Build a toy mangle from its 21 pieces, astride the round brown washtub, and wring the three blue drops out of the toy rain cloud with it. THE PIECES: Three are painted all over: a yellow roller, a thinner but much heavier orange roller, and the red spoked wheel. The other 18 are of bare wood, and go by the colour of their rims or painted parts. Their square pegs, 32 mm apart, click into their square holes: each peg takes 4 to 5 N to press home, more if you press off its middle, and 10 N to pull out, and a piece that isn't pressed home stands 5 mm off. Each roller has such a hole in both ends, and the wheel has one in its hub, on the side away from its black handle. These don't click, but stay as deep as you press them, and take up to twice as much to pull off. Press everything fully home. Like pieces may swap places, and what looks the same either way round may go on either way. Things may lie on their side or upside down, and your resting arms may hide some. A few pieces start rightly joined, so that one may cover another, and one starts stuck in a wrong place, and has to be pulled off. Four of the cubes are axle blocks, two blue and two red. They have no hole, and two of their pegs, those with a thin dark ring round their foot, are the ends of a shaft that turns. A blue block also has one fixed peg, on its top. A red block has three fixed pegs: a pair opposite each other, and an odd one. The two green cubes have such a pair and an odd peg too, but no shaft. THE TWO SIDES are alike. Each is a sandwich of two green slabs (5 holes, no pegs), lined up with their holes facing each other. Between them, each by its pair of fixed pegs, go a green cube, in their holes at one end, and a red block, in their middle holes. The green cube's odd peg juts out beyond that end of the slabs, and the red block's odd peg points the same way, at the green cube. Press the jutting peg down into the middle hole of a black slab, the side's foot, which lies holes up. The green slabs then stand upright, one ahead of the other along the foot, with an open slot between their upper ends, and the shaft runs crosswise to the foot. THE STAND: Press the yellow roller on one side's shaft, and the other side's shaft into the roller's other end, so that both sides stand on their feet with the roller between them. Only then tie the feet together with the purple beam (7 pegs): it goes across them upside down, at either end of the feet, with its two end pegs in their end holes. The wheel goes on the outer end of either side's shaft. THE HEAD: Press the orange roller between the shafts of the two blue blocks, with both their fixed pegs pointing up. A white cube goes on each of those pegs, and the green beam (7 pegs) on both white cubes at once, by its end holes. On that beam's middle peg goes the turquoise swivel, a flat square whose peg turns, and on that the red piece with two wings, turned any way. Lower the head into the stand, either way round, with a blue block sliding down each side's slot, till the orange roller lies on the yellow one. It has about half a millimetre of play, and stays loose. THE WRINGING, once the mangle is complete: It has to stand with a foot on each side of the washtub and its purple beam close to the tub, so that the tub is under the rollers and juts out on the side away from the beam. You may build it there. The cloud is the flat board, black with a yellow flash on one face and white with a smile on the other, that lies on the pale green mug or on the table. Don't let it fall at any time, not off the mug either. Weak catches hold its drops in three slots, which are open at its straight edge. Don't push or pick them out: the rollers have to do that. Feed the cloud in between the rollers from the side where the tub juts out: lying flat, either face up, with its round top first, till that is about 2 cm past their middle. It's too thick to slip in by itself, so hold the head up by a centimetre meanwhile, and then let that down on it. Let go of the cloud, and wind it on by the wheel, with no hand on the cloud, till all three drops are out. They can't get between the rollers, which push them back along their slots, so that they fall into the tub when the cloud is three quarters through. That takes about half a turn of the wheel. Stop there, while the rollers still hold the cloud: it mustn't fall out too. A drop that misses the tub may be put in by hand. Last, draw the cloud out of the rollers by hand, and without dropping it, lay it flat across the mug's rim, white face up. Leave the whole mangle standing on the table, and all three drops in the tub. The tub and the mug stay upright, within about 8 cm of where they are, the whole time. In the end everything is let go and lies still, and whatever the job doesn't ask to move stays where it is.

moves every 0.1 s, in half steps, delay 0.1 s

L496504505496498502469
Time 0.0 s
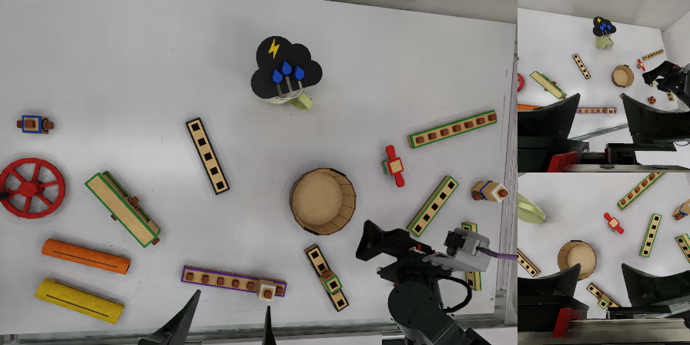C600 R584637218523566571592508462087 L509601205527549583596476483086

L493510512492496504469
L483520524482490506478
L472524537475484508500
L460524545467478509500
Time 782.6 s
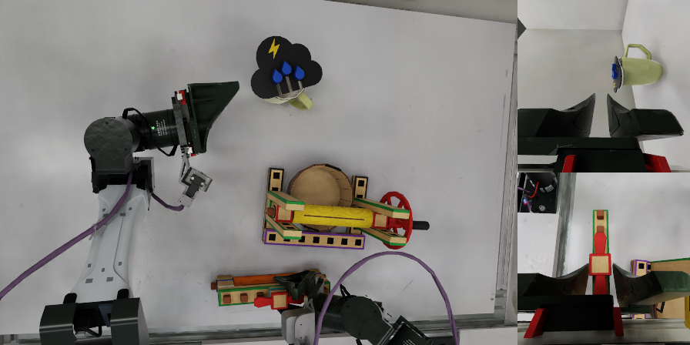C600 R534658182416554498498500600048 L513634274598500518500600502021

R497492503
R497492503
R497492503
R497492503
R497492503
R497492503
R499492504
R499494504
hold
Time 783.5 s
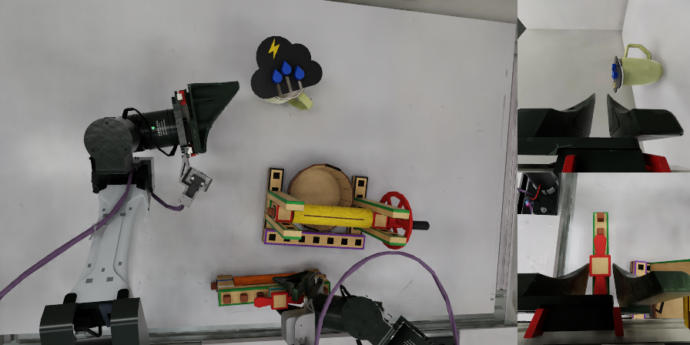C600 R533657182416554498498500600048 L513634274598500518500600502021

hold
hold
R501502498498502499472
R501502498498502499472
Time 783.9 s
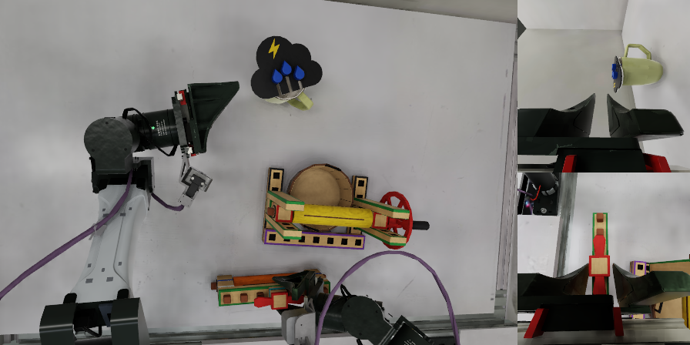C600 R533656182416554498498500600044 L513634274598500518500600502021

R500500500500502500480
R500500500500500500489
R500500500500500500489
R500500500500500500489
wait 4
R500496500
R500492500
R500488500
R500482500
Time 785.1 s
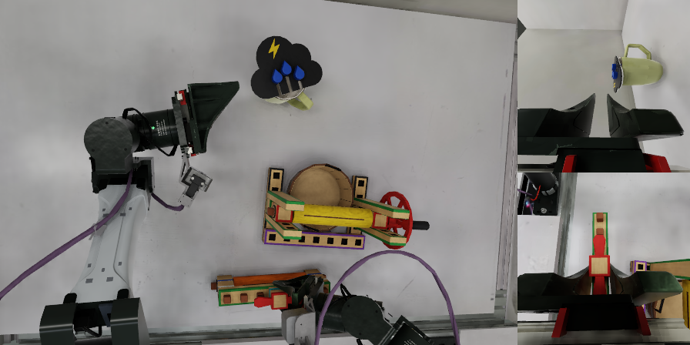C600 R533656182416554498498501600031 L513634274598500518500600502021

R500480500
R500476500
R500474500
R500472500
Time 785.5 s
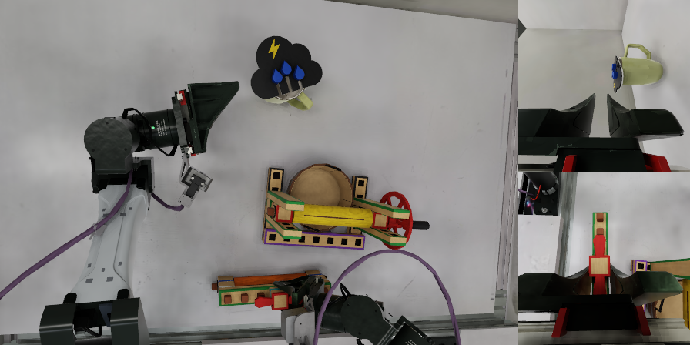C600 R534656182417555497498502600031 L513634274598500518500600502021

R497470503
R495468503505500504490
R493468505506500505490
R492470506506500505490
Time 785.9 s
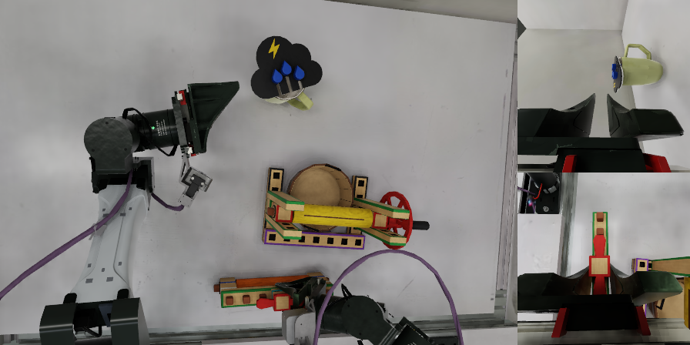C600 R535656181418556496498504600031 L513634274598500518500600502021

R491470508506500508490
R491470508506500508490
R491470508506500508490
R491472508506500508490
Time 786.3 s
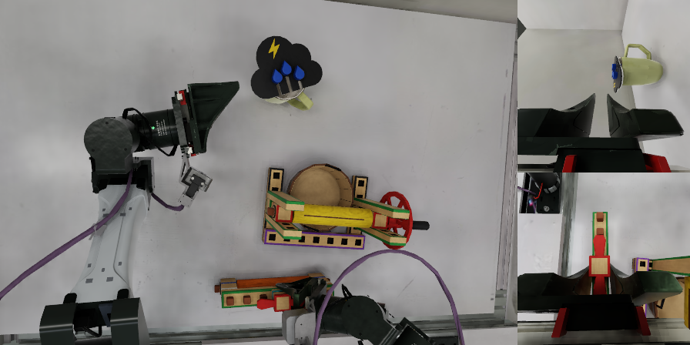C600 R535656181418557496498504600031 L513634274598500518500600502021

R491470508506500508490
R491470508506500508490
R491470508506500508490
R491470508506500508490
R491470508506500508490
R488472508508500509490
R488472508508500509490
R485474511508500509490
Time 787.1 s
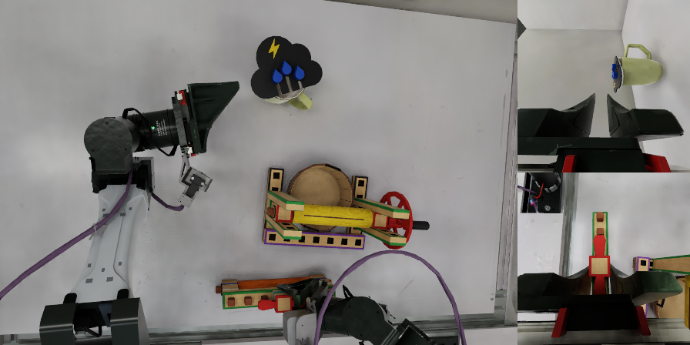C600 R535655180418557496498505600031 L513634274598500518500600502021

R485476511508500509490
R485476511508500509490
R485476511508500509490
R485474511508500509490
R485476511508500509490
R485474511508500509490
R484474513510500510490
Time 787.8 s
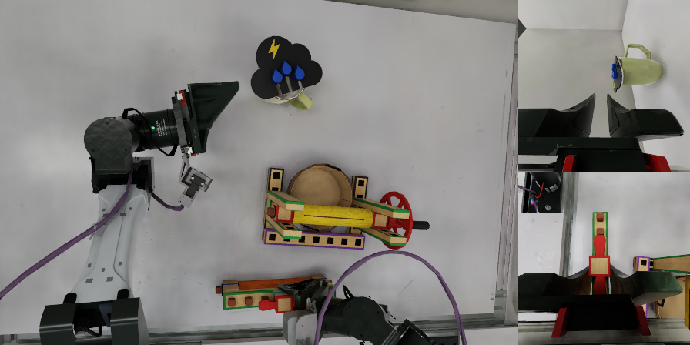C600 R536655180418558496498505600031 L513634274598500518500600502021

R484474513510500510490
R484470513510500510490
R484468513510500510490
R484458513510500510490
R484450513510500510490
R483438512510500510490
R481432508510500510490
R482424506508500509490
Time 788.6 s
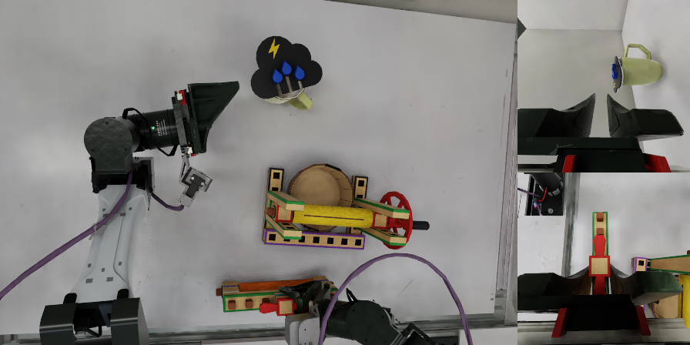C600 R535652181418557496498504600031 L513634274598500518500600502021

R486420504508502506490
R489412507506502505490
R492406506506502505490
R495396509506504505490
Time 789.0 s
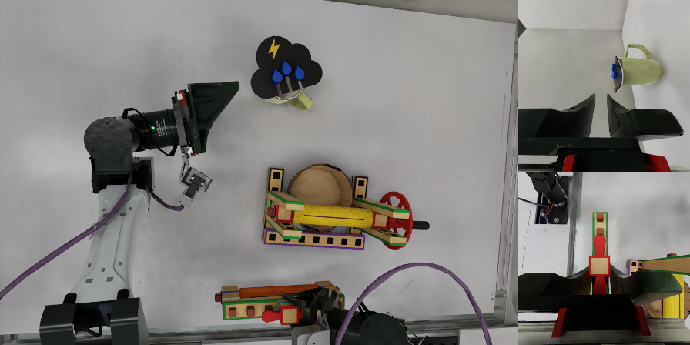C600 R535641182417556497499503600031 L513634274598500518500600502021

R501392511505506504490
R507384516505506504490
R512380517506504502490
R521384528504506501490
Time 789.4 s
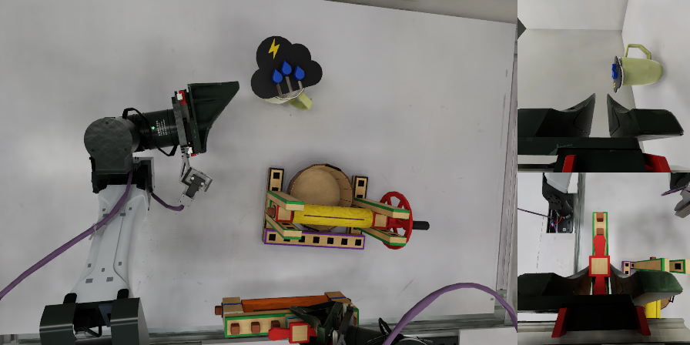C600 R535625183417555499501503600031 L513634274598500518500600502021

R527388533504504501490
R536404545
R541420554503500500490
R540452561
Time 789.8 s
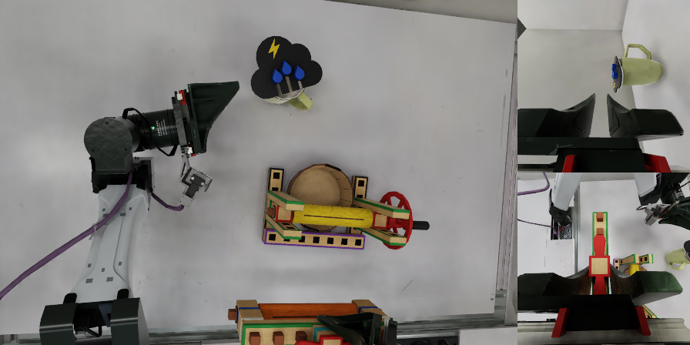C600 R540605189416554506507500600031 L513634274598500518500600502021

R539482566498494496490
R530502555495490496490
R528512557497488497490
R526510560499488502490
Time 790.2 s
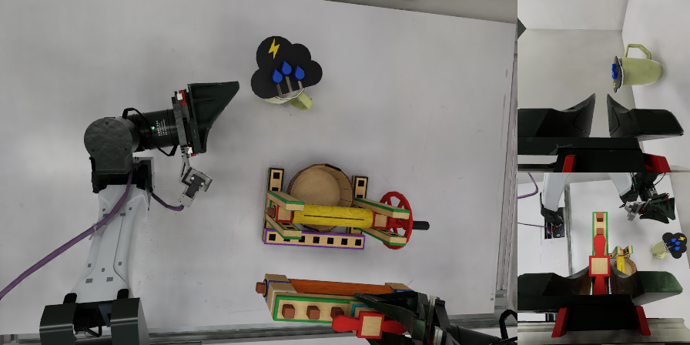C600 R549599201417556510512500599031 L513634274598500518500600502021

R521508559500488503490
R520512561502488504490
R514516555502486504490
R510518547501486506490
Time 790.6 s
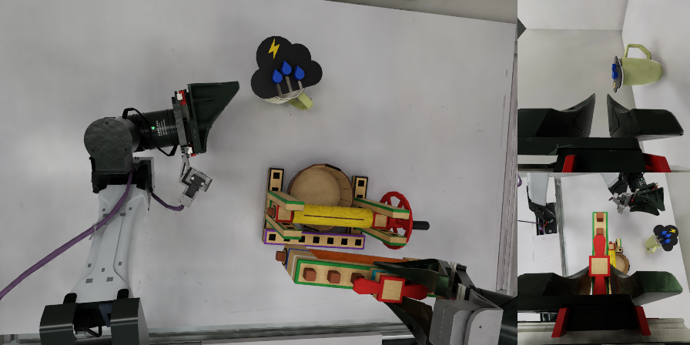C600 R556600211419557511514501599031 L513634274598500518500600502021

R502516533499486507490
R497518526501486508490
R492516519501486508490
R491514521501486508490
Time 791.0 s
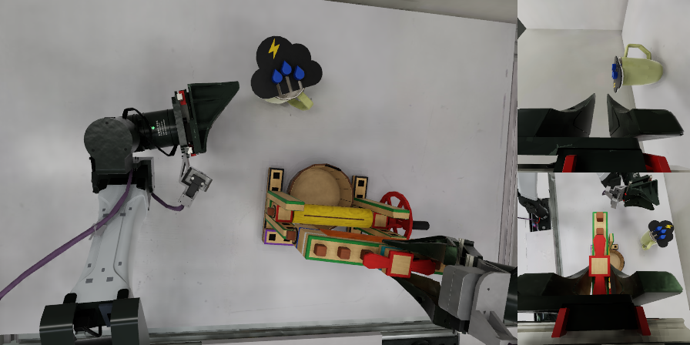C600 R559602217419558511514500599031 L513634274598500518500600502021

R489516522501488508490
R489514522501488508490
R489516517501488508490
R486516514500488510490
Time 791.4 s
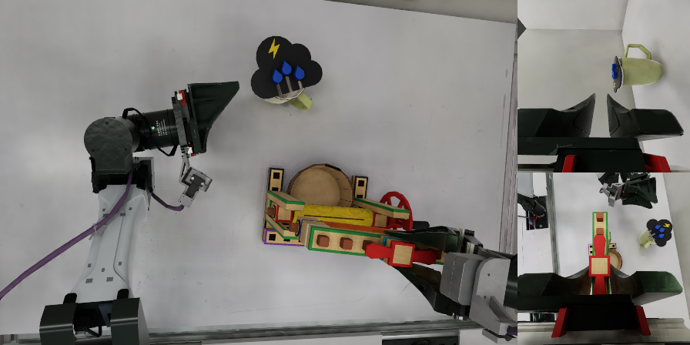C600 R561604219419558511513500599031 L513634274598500518500600502021

R484518513498488509490
R481518510498488509490
R482520509498488509490
R481516508498488509490
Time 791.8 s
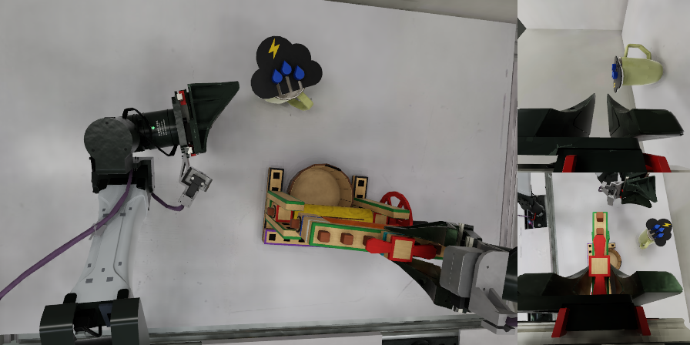C600 R561605221419558510513500599031 L513634274598500518500600502021

R482512506500490510490
R481512505500490510490
R481512505498490509490
R481514505498490509490
R481512505498490509490
R481512505498490509490
R481512505500490510490
R481512505498490509490
R481512505498490509490
R481512505500490510490
R481512505498490509490
R481512505498490509490
R481512505498490509490
R481512505498490509490
R481512505500490510490
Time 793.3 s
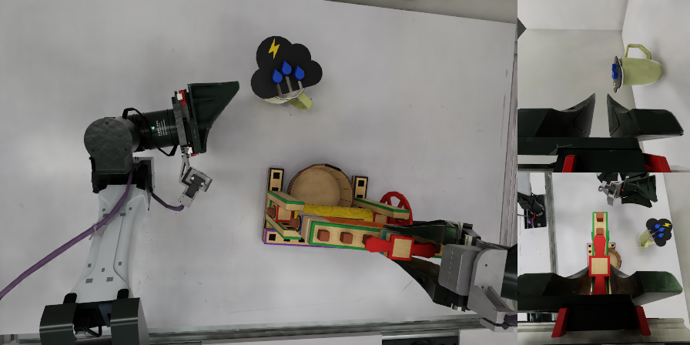C600 R561605221419558510512500599031 L513634274598500518500600502021

R483512504499490507490
R488510505501492506490
R490510502499494504490
R492508501500496503490
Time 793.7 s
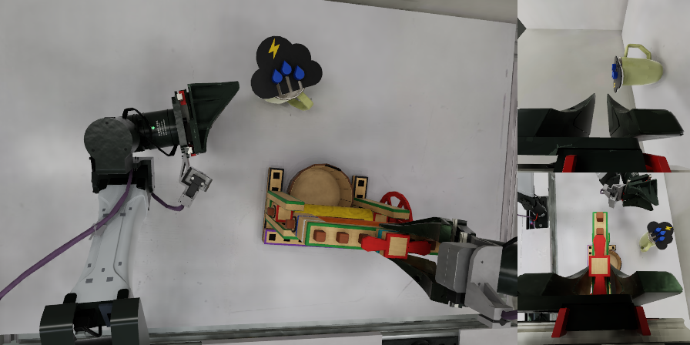C600 R560606221418556508510501599031 L513634274598500518500600502021

R492506501
R493506502
R493506502
R492506501
R493506499
R494506501
R494506501
R493506499
R492506501
R491510498500494503490
R488514495500494503490
R488520495500494503490
R488526495
R489526494
R491520495
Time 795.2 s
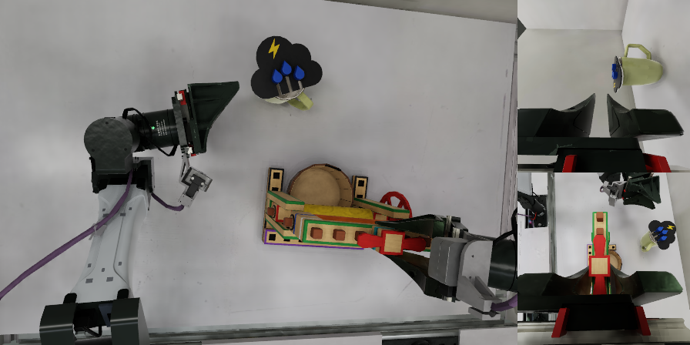C600 R560608222418556507510501600031 L513634274598500518500600502021

R491514495505496504490
R492506494505496504490
R491500492505496504490
R492492491505496504490
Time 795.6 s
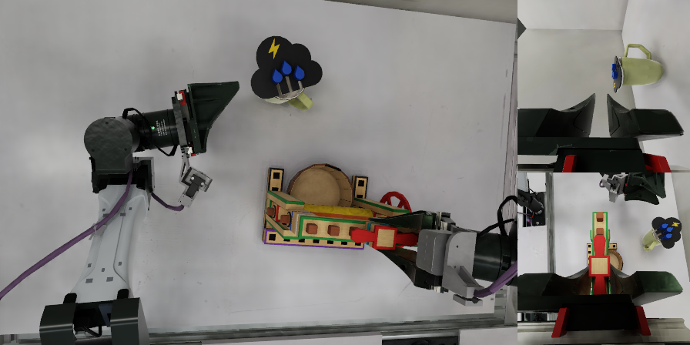C600 R560612222418557507510502599031 L513634274598500518500600502021

R493494489505496504490
R495494488505496504490
R495494488505496504490
R495492488503496503490
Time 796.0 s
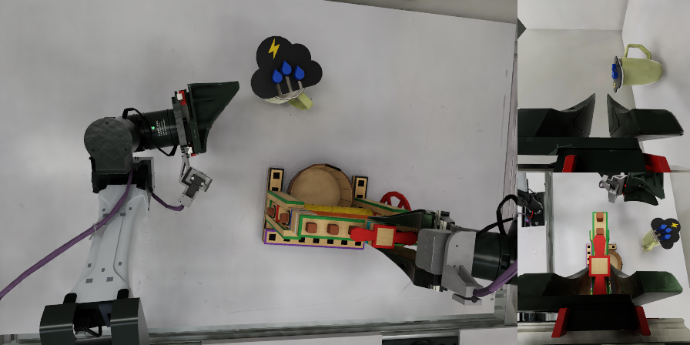C600 R559612223418556507510502600031 L513634274598500518500600502021

R496492486
R496492486
R496492486
R496492486
R496492486
R496492486
R497492487
R496492489
